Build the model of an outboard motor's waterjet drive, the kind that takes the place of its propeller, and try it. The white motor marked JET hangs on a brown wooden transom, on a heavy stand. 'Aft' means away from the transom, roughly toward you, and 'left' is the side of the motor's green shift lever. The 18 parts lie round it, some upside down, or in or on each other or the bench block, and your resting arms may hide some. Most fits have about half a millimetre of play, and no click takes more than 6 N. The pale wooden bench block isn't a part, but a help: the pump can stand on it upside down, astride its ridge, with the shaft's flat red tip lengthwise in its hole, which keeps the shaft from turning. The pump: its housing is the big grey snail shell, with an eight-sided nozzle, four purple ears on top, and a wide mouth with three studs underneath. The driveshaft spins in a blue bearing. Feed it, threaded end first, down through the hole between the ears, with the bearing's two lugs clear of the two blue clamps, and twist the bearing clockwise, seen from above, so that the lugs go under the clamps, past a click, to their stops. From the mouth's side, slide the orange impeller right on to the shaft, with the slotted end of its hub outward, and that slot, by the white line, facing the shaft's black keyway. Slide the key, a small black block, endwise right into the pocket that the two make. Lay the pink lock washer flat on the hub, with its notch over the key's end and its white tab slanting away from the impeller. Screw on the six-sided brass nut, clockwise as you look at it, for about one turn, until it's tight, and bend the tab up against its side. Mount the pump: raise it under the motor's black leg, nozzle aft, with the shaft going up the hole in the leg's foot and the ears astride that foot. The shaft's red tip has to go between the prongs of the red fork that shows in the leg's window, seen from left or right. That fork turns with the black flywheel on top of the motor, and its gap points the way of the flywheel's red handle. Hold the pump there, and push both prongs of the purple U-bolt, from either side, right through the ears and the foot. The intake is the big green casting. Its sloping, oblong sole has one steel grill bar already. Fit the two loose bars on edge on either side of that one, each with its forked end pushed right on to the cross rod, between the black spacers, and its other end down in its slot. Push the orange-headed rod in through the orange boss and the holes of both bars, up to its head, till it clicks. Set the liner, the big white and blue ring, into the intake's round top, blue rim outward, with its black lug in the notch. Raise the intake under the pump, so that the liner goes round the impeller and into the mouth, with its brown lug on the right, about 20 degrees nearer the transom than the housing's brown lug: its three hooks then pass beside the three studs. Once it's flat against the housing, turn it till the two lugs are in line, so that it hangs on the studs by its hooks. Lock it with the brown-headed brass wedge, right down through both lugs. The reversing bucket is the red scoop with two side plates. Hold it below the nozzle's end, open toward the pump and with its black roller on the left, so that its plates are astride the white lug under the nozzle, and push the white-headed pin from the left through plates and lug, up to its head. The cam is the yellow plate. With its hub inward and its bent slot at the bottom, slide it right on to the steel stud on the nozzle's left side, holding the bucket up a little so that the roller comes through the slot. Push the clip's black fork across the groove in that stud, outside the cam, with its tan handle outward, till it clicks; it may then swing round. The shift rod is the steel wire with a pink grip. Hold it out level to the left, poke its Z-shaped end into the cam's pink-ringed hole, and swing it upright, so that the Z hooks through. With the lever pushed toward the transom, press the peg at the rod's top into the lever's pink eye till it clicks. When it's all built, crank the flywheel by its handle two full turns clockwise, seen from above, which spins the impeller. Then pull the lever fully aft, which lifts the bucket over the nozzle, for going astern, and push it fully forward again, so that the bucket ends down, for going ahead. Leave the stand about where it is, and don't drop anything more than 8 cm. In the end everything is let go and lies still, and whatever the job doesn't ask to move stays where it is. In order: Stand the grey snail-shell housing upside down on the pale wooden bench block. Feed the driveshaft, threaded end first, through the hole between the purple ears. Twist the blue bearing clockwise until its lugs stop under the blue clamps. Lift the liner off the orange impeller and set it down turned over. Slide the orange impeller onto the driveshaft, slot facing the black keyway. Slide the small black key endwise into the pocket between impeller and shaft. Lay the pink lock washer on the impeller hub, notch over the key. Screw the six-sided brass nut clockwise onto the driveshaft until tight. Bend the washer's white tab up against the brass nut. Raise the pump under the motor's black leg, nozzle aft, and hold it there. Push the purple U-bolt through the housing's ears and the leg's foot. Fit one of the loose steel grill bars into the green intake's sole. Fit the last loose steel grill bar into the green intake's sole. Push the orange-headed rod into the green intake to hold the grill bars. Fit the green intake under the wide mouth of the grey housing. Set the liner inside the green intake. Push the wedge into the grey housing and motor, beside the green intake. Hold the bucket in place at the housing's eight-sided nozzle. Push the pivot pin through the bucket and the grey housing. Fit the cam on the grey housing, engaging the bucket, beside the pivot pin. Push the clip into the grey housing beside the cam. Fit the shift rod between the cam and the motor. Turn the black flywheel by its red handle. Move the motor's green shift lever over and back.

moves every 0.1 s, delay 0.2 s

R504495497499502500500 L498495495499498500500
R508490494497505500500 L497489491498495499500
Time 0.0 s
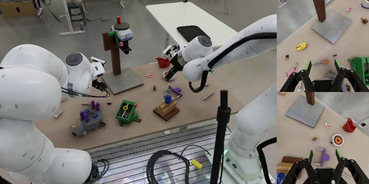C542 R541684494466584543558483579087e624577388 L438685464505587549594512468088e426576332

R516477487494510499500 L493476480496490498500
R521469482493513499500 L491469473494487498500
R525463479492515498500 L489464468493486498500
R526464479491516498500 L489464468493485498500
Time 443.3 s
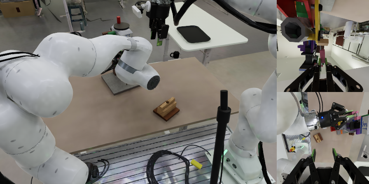C542 R516614461492600496466501594067e618577403 L469636484450509586414512450018e433577344

L506498503497501507490
L505499503498500505490
L504499502498500503490
L502499501
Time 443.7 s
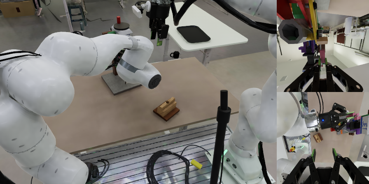C542 R516614461492600496466501594067e618577403 L470636485451508587413501450018e434577345

hold
hold
hold
L501500501500501500514
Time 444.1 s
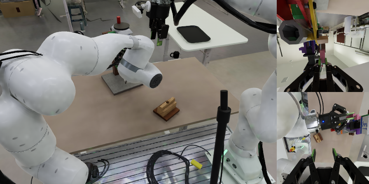C542 R516614461492600496466501594067e618577403 L471636485450508586413499450018e434577346

L501500501500501500506
L501500501500501500506
L498500500
hold
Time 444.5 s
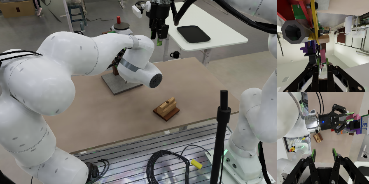C542 R516614461492600496466501594067e618577403 L472636485451509587413499451024e434577346

hold
hold
hold
hold
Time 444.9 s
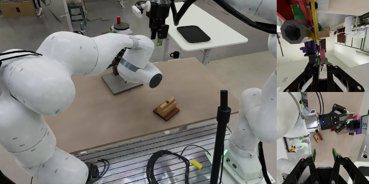C542 R516614461492600496466501594067e618577403 L472636486451509587413499451023e434577345

hold
hold
R496499505500502502500 L501500496
R492497510500503504500 L503499492
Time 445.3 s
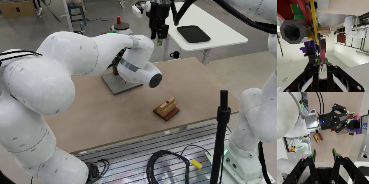C542 R516614461492600496466501594067e618577403 L471636486451509587413499451023e434577345

R484495519500506508492 L506498484501499500500
R479494526500509510492 L506499479501498499500
R485496518500506507494 L504500486
R486496516500506507495 L493500488501495496500
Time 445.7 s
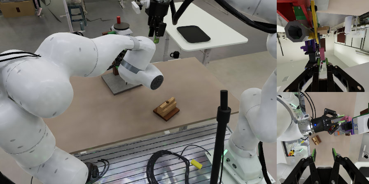C542 R512613466484599497473498596062e617577403 L473635482451508587413500450023e434577344

R480492521500508509495 L483499486502492494500
R483495521500507508495 L487499485501494495500
R483497521499506507493 L483499484502493494500
R478493522500508510494 L474500484504489491500
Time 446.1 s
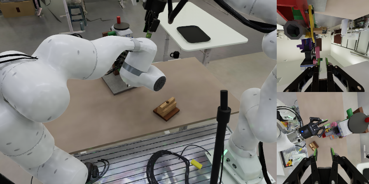C542 R505611475472596500484496599054e615578404 L470634476445509583417505444023e433577341

R484493522500507508495 L478501487503491493500
R484496521500507508495 L481501487502492493500
R479492523500508510494 L475500485503489490500
R483495522500506508500 L479500487502491492500
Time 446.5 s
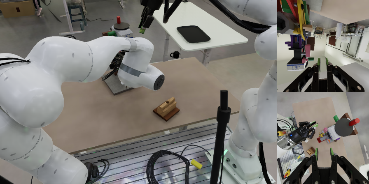C542 R498609483461592503495495600047e611578406 L461634470436511576426517435023e431576337

R484496520499506507500 L481501488503492493500
R479492523500508510500 L477502485504490491500
R483494522500507508500 L480501488502491493500
R483497521500507508500 L482500488502492493500
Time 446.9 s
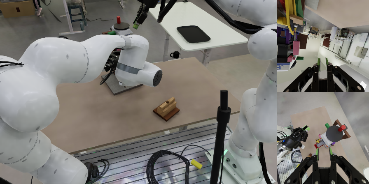C542 R491606492450586507506495600042e607579407 L452634465428515568438529427023e429576334

R481493521500508509500 L480502487503490492500
R484494522501507508500 L481502489502491492500
R487497517500505506500 L486501491502493494500
R487495514500504506500 L489501492502494495500
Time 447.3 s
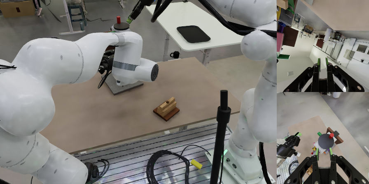C542 R484604501441579514518496598042e604580408 L443634460421521558452538421023e427576332

R490496513500504505500 L490502493501495495500
R491498511500503504500 L492501495501496496500
R492497508500503503500 L493500496501497497500
R495498507500502502500 L496502497500497498500
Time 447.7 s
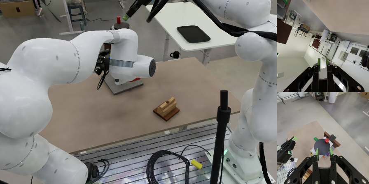C542 R479602506436575518524498597042e600582409 L438634457419525552461544419023e426576330

R495498506500502502500 L496502496500497498500
R495499506500502502500 L496501496501497497500
R495499508500502502500 L496501497501498497500
R494499507500502503500 L495501497500498498500
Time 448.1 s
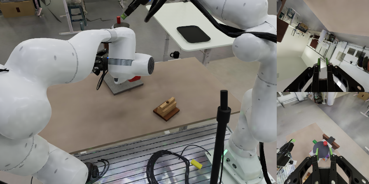C542 R477601508434572520527499596042e599582410 L436634456417527549466546418023e426576330

R496499505 L497501498
R498500502 L499502499
hold
hold
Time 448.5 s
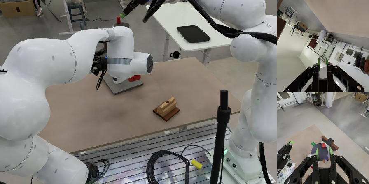C542 R476601510432571522530499595042e598583410 L434634455417528548468547418023e425576329

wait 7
R499502501
R497503501
R493507502
R490508503
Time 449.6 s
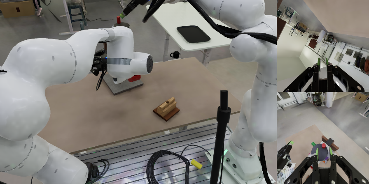C542 R475601510432571521530500596042e597583411 L434634455417528548469547418023e425576329

R493506503
R494504503
R495503502
R493506502
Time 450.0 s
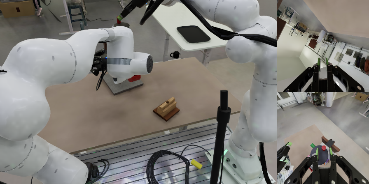C542 R472604511433571521530499596042e594584411 L434634455417528548469547418023e425576329

R494505502
R495503502
R496503502
R496504502
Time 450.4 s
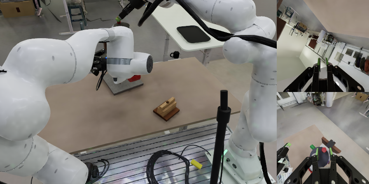C542 R470606512432571521530500596042e592585412 L434634455417528548469547418023e425576329

R496503501
R498501501
hold
hold
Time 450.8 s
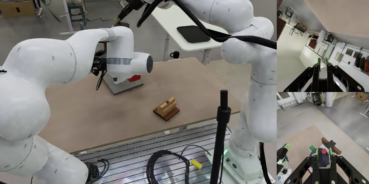C542 R468608512432571521529500596042e591586412 L434634455417528548469547418023e425576329

R499499500500500500460
R499499500500500500460
R500500500500500500461
R500500500500500500470
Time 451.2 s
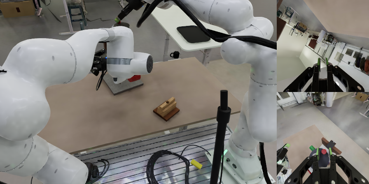C542 R468608512432571521529499596034e591586413 L434634455417528548469547418023e425576329

R500500500500500500480
R500500500500500500481
R500500500500500500481
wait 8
R503500501
R505500502
R512500502
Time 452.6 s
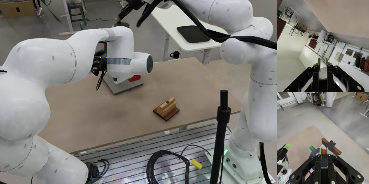C542 R468608513432571521529499596019e591586413 L434634455417528548469547418023e425576329

R517500502
R519500498
R518500494
R516500489
